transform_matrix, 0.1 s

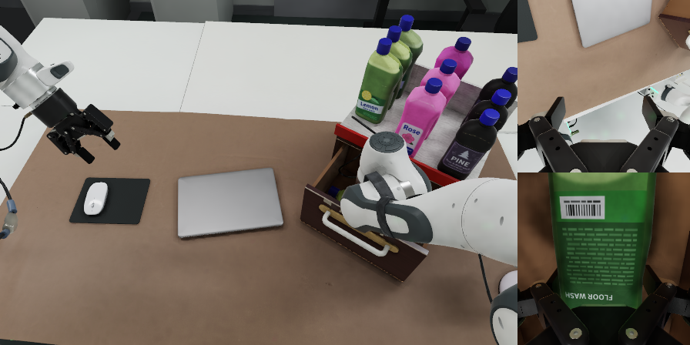R 526 -257 33, 5 -10 -99, -85 52 -10, 88. L 479 386 310, -19 -54 -82, 5 -84 55, 88. Camera -4 -7 924, 60 6 -80, 8 -100 -1
right matrix: -0.529 -0.847 0.054 0.526 -0.846 0.523 -0.101 -0.257 0.057 -0.099 -0.993 0.033; gripper: 0.088
left matrix: 0.981 0.052 -0.189 0.479 -0.060 -0.837 -0.545 0.386 -0.186 0.545 -0.817 0.310; gripper: 0.088

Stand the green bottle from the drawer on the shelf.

right matrix: -0.522 -0.849 0.080 0.524 -0.852 0.514 -0.099 -0.259 0.044 -0.120 -0.992 0.041; gripper: 0.062
left matrix: 0.981 0.052 -0.188 0.479 -0.060 -0.837 -0.544 0.386 -0.186 0.545 -0.818 0.310
